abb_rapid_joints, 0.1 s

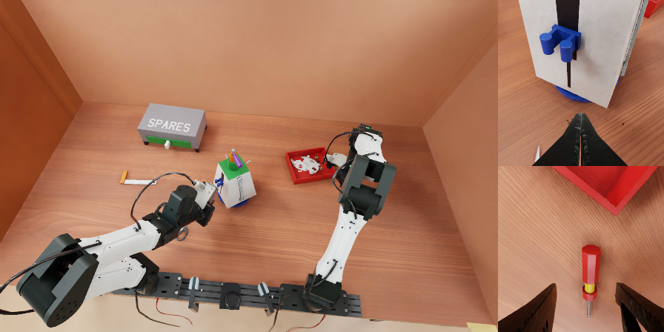R joints -16 133 107 -68 8 -67, 405 -394 51, -10 -12 -99, 77 -64 0, 52. L joints -32 64 16 10 1 1, 261 92 93, 67 -41 -62, -52 -85 0, 0. Camera -132 -47 920, 55 3 -83, 9 -100 2
T_ROB_R: MoveAbsJ [-15.8,132.7,107.2,-68.2,8.2,-66.9], vmax, fine, tool0;
T_ROB_R: g_MoveTo 51.5;
T_ROB_L: MoveAbsJ [-31.6,63.7,16.1,9.7,1.0,1.0], vmax, fine, tool0;
T_ROB_L: g_MoveTo 0.0;

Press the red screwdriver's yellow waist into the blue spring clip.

T_ROB_R: MoveAbsJ [-15.9,133.0,107.2,-68.2,8.2,-67.0], vmax, fine, tool0;
T_ROB_R: g_MoveTo 52.0;
